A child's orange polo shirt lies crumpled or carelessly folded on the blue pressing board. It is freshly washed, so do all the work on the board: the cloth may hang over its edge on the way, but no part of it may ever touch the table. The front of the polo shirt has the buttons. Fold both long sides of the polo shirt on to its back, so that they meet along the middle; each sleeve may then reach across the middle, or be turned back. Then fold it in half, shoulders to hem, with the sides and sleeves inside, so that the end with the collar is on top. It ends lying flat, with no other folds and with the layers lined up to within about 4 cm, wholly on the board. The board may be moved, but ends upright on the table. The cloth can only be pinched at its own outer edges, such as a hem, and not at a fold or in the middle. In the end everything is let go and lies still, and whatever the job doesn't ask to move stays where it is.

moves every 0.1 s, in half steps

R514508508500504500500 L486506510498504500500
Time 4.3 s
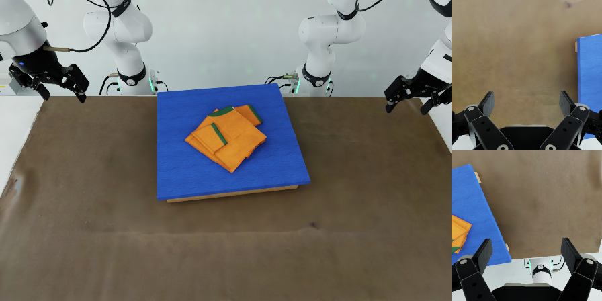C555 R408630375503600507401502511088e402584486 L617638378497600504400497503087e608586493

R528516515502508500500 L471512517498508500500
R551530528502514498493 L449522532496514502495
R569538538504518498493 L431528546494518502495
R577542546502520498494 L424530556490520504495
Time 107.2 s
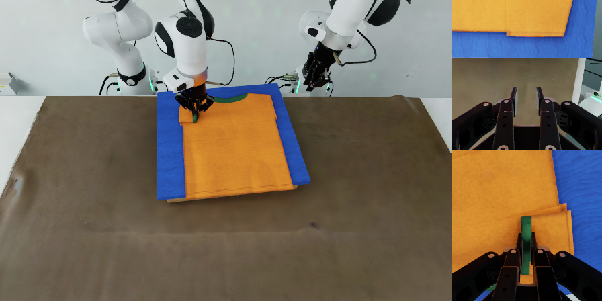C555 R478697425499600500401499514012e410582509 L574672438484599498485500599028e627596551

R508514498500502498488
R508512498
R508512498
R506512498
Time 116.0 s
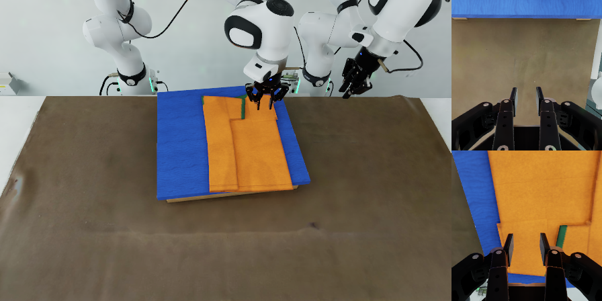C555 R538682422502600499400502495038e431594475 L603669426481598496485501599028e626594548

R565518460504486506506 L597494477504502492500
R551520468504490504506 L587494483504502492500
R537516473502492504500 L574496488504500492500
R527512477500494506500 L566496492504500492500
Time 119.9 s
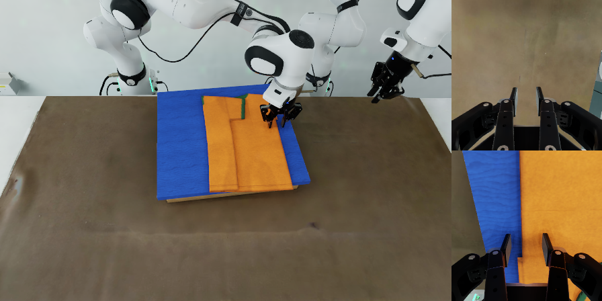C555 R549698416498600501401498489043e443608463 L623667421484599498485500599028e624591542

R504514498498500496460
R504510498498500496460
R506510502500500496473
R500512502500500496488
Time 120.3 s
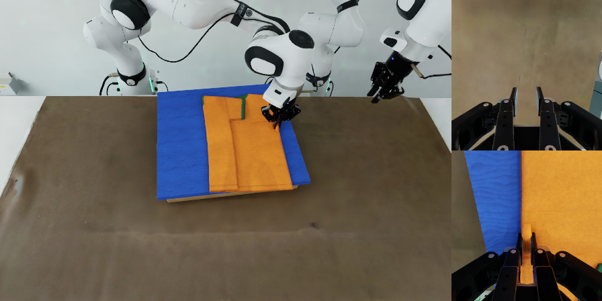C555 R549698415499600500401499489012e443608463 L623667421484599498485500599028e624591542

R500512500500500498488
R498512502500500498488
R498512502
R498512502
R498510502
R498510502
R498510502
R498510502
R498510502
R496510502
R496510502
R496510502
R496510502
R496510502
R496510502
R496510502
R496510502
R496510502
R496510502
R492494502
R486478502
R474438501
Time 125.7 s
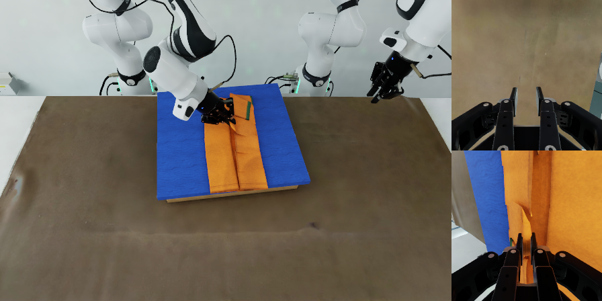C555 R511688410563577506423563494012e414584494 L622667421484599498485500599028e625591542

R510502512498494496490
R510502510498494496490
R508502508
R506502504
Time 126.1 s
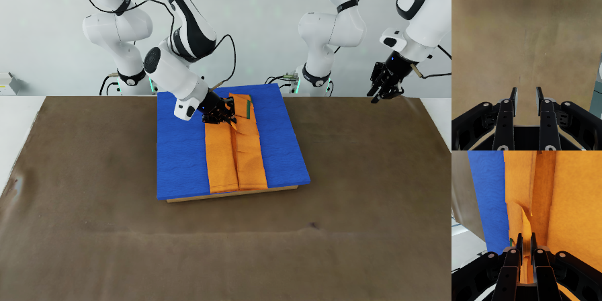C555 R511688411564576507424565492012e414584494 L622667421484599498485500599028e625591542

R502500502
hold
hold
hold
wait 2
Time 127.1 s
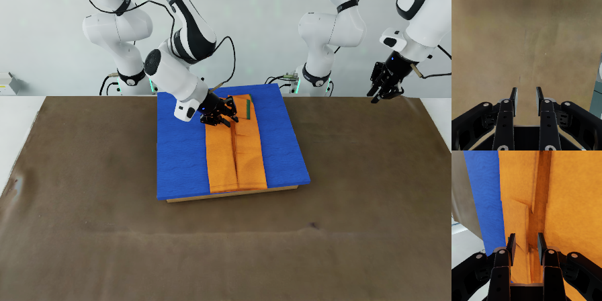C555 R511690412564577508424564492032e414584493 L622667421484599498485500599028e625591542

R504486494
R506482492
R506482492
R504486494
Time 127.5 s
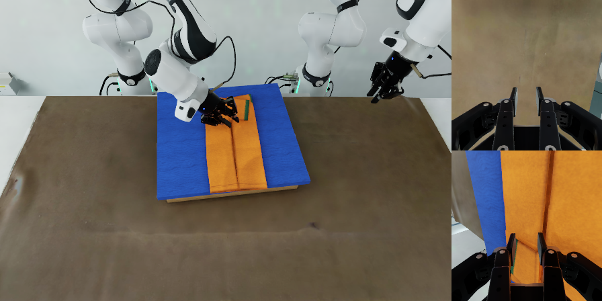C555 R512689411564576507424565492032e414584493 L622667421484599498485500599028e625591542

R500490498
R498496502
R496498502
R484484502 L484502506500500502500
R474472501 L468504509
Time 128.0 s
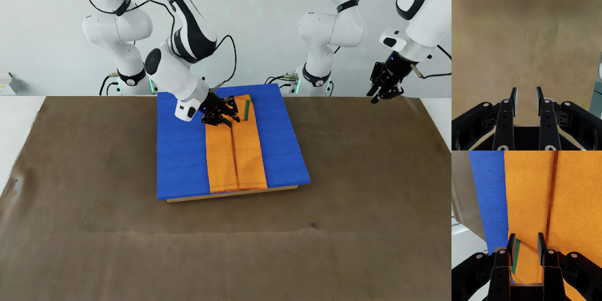C555 R512688411565576507425565492032e414584494 L622668421484599498485500599028e625591542

R448458502500500504500 L441506518500502506500
R424448506500500508500 L419508526500502508500
R414448509500502510500 L411508527498500510500
R401460521500504516500 L405510529498500514500
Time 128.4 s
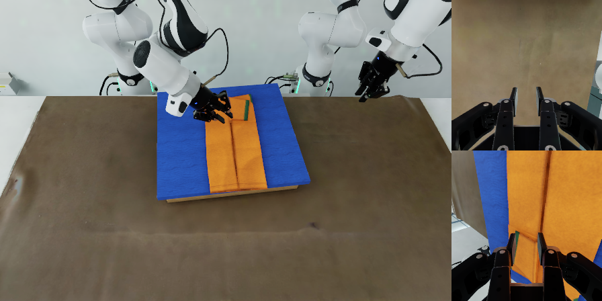C555 R504682410563577508424564490032e411583499 L612669424484599499486499599028e625592544

R395474531499506520500 L405510531498500514500
R391484537499506524500 L405510533498500516500
R389488539499506524500 L403508531498500514500
R387490539499504524500 L401508531498500514500
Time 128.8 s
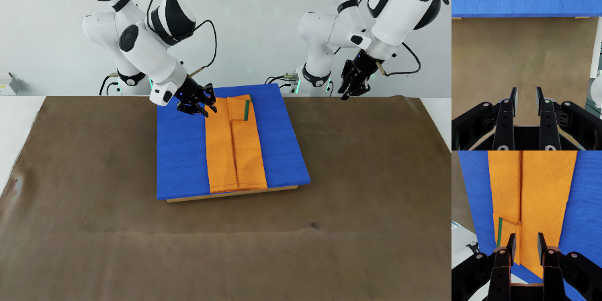C555 R491679413555583507417555489032e409582510 L599671428481598498487499599028e626594548

R387490537499504524500 L401508531498500514500
R387490535497506524500 L403508531498500516500
R389488535497506524500 L403508533498498516500
R389488537497506524500 L405508533500498516500
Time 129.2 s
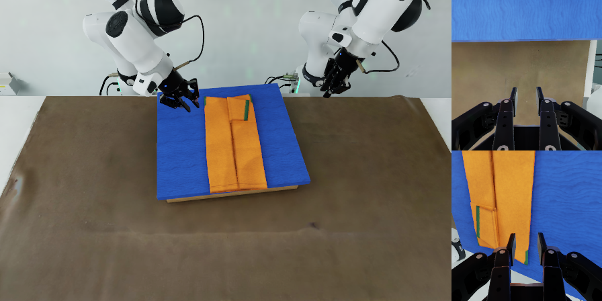C555 R476677417545589506412545488032e407583520 L586673432477597497487500599028e628595550

R389488537497506524500 L405508533500500514505
R389486537497506522500 L403508531500500514505
R391486535497506522500 L403508531500500514500
R391486535495506522500 L403508531500500514500
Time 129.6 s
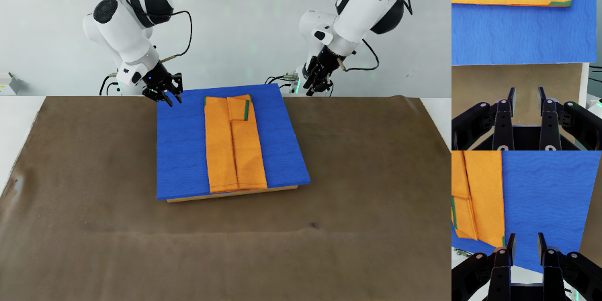C555 R461675421535594505407535488032e407585529 L572675436473596497488500599033e630596551

R391488535495506524500 L403508533500500514500
R395488535495506522500 L407508531500500514500
R413490531497506518500 L405508533500498514500
R429492528498506514500 L405508533502498514500
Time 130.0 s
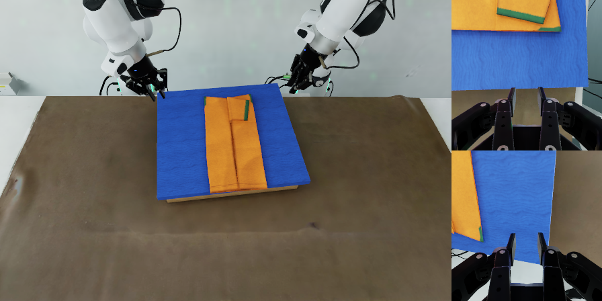C555 R448674424525597504404526488032e407588536 L558676440470595496488501599033e631596550

R443494522498506512500 L407508531502500514500
R459496517498504508500 L407508531502500512500
R474498513498504506500 L405510529502500512500
R482500509 L407512525504500512500
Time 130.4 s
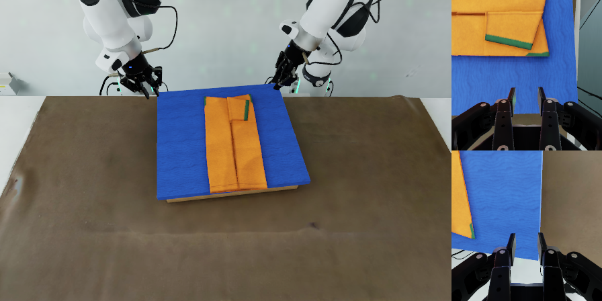C555 R444673425522597503403523488032e407589539 L545677445465594494489502599033e632596548

R484500510 L403516525504500512500
R484500510 L401520523506500510500
R486498510 L403520521506500508500
R488498508 L430518512506500506500
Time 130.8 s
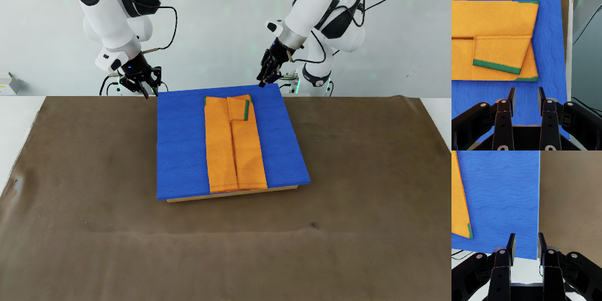C555 R443673426521598503403522489032e407589540 L533679449461592493489502599033e632594544

R492498506 L440522508506500506500
R494498504 L448524504506500506500
L448528506506498506500
L452530507506498506500
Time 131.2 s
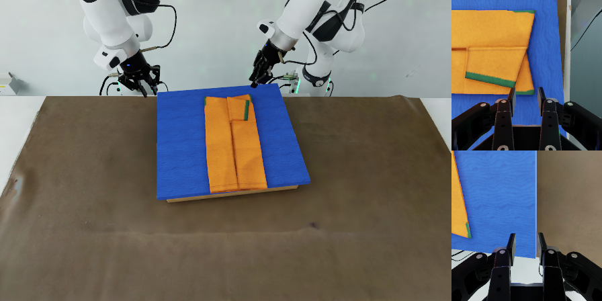C555 R442673427521598502403521490032e407590542 L527681451460591493489503599033e630592541

L458528507506500504500
L468528503506500504500
L476526501506498502500
L482528499506498502500e469486481
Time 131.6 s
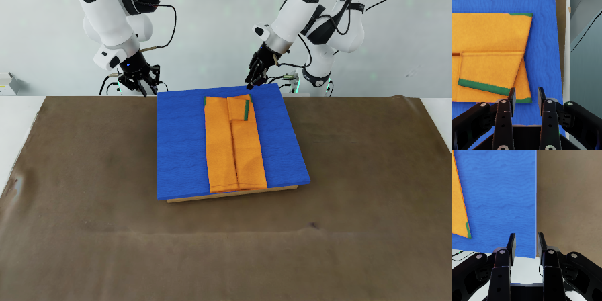C555 R441673427521598502403521490032e407590542 L524684452459591494489502599033e628590538

L484528500506498502500
L486528498506500502500
L490524494
L492520494
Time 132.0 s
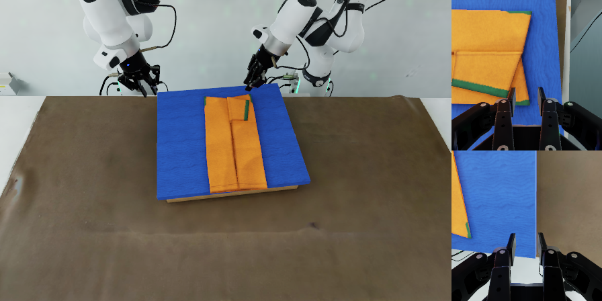C555 R441673427521598502403521490032e407590542 L523687452459591494488501599033e627590537

L490514494
L490512494
L490510494
L490510494
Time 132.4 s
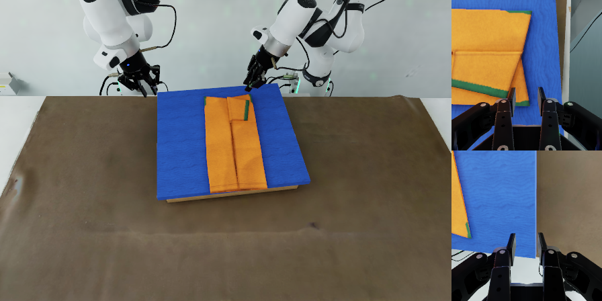C555 R441673427521598502403521490032e407590542 L523687452459591495488500599033e627589536

L492510494
L494506492
L496502494
L496496494
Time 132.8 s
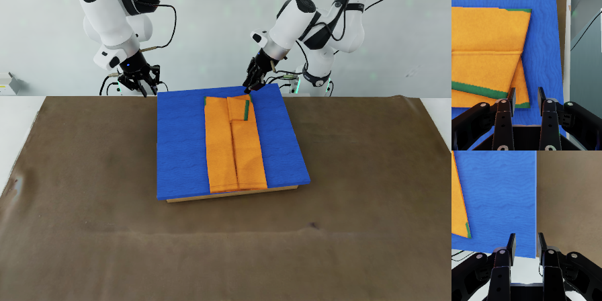C555 R441673427521598502403521490032e407590542 L522689452458591496489500599033e625588535

L496492496
L498492498
L500496500
L500498502
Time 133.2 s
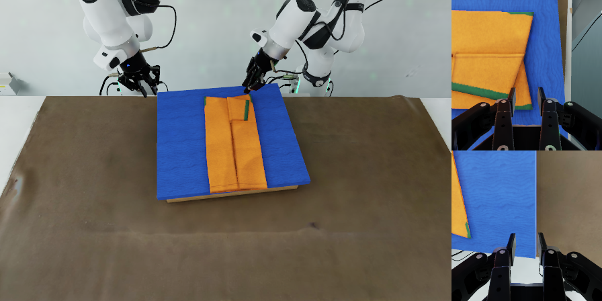C555 R441673427521598503403521490032e407590542 L522688451458591495489500599033e624588535

L502500504
L502500504
hold
hold
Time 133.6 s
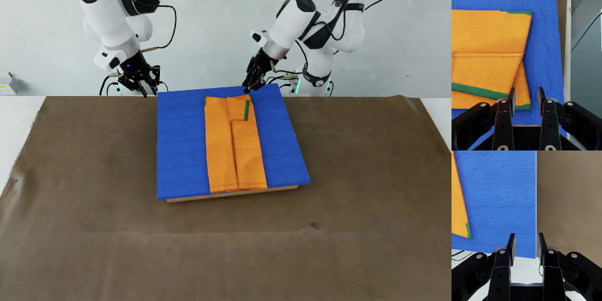C555 R442673427521598503403521490032e407590542 L522688451458591496489500599033e624588535

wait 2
L502514500
L502528502
L504538502
L504534500
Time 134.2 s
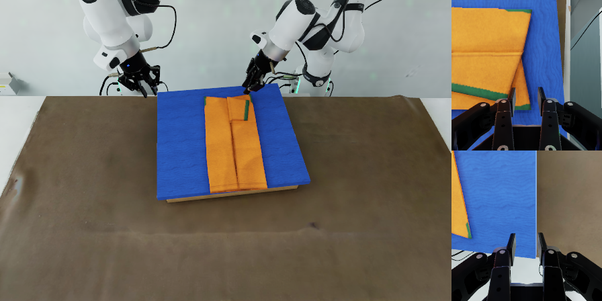C555 R442673427521598503403521490032e407590542 L522690452458591497490498599033e623588534

L504534500
L502532502
L502530504
L502528504
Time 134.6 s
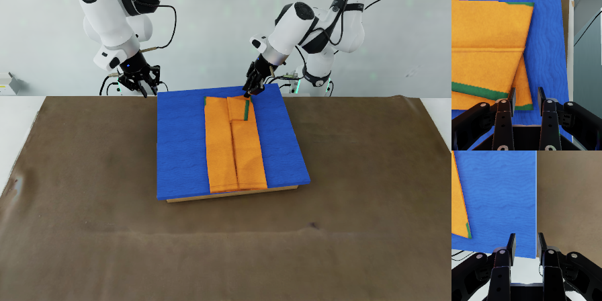C555 R442673427521598503403521490032e407590542 L522694451459591497489498599033e622587532

L500528506
L500528506
L500528508
L500522506498500502467
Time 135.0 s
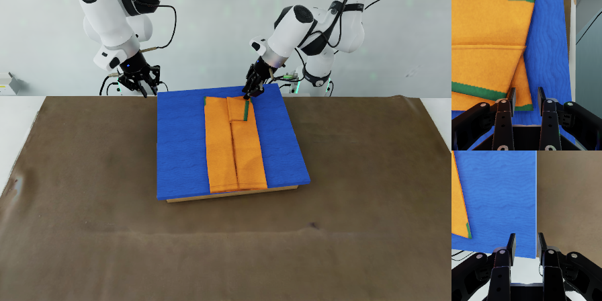C555 R442673427521598503403521490032e407590542 L522696451458591497489499599033e621586531

L502520508498500502467
L504518508498500502468
L504518508498500500484
L504518510498500500488e500500498
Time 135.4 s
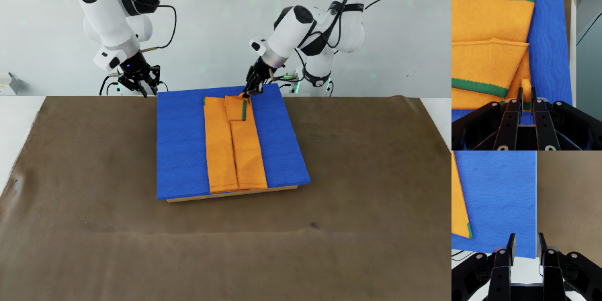C555 R442673427521598503403521490032e407590542 L522696451458591496489499599013e621586530

L504518508498500500488
L506518508500500500488
L506518508
L508516508
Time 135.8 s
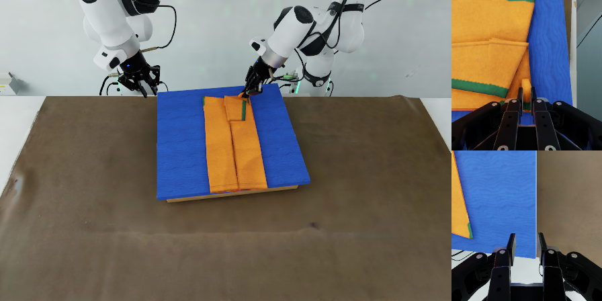C555 R442673427521598503403521490032e407590542 L521696451457590495489500599013e621586530

L510516508
L510516508
L510516508
L510516508
L510516508
L510516508
L510514508
L510514508
L508514508
L508514508
L508514508
L508514508
L508514508
L508514508
L508514508
L508502516
L507488526
L505456550
L502424572
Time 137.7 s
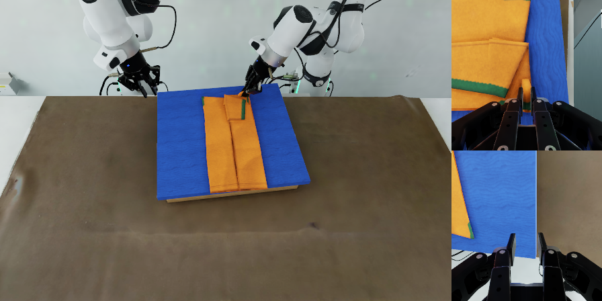C555 R442673427521598503403521490032e407590542 L521696454457590497490498599012e622587532

L501392586
L504366582494496498490
L508354574494496500490
L510350566494494500490
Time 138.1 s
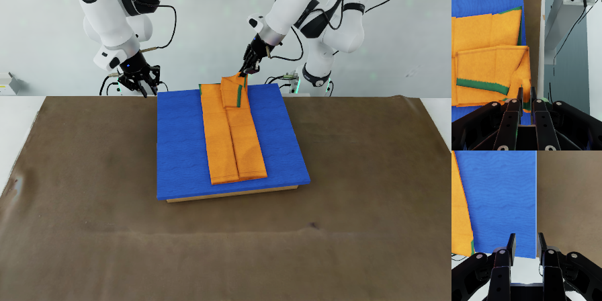C555 R442673427521598503403521490032e407590542 L518681467457590501492495600012e632594544

L512348554500494498490
L513348544506494498490
L511348536510494498490
L513348526512494496490e505516520
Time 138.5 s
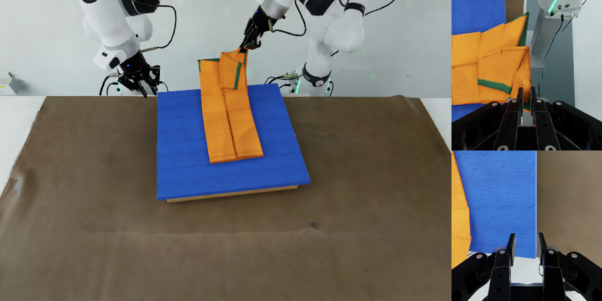C555 R442673427521598503403521490032e407590542 L517662477455589507493489599012e638600551

L516372514510492496490e500508514
L518394507506492494490
L518430497500492494490
L520456491498492494490
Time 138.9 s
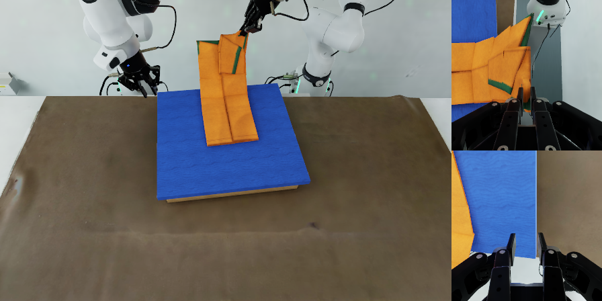C555 R442673427521598503403521490032e407590542 L517650480454588512493483598012e638600551

L520472487496492494490
L520476487496492492490
L520478487496492492490
L520478487496492492490
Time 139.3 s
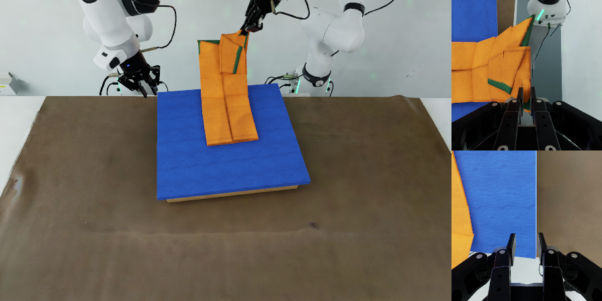C555 R442673427521598503403521490032e407590542 L518649480455589511492483598012e638600551

L516478488496492496490
L510482492496494498490
L506490496
L506498502
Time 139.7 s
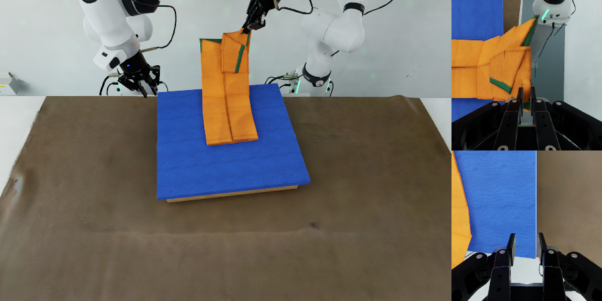C555 R442673427521598503403521490032e407590542 L519646478457590509489485598012e637600552

L504502504
L504502504
L502504502
L502504502
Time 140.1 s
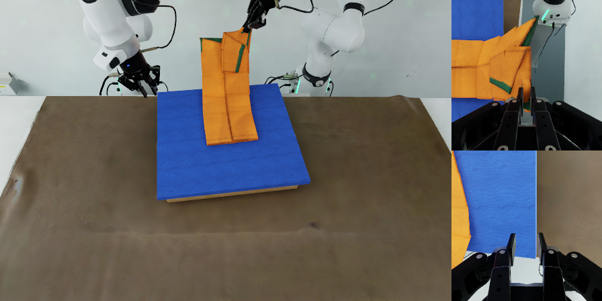C555 R442673427521598503403521490032e407590542 L519646478456590509489485598012e638600552

L502506502
L502508502
L500506500
L500504500
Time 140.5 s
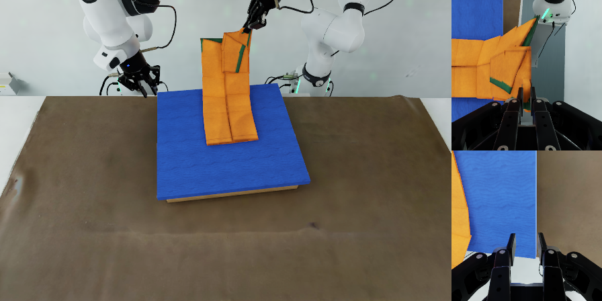C555 R442673427521598503403521490032e407590542 L520646479457590509489485598012e638601552

hold
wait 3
L496502492506500502490
L494506488512500502490
L491512474526500505490
